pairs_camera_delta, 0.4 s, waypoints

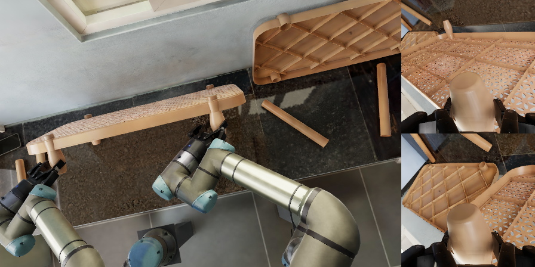R 61 -39 1160, 57 -70 43, -75 -22 63, 57. L -521 100 1199, 57 -70 42, -74 -22 63, 56. Camera 1546, -11 -18 -98

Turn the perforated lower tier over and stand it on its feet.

R: position x=+37 y=+150 z=+40 rotation rx=-1.2 ry=-12.3 rz=-3.2 grip=-40 | L: position x=+37 y=+151 z=+38 rotation rx=+0.2 ry=-9.3 rz=+0.5 grip=-40
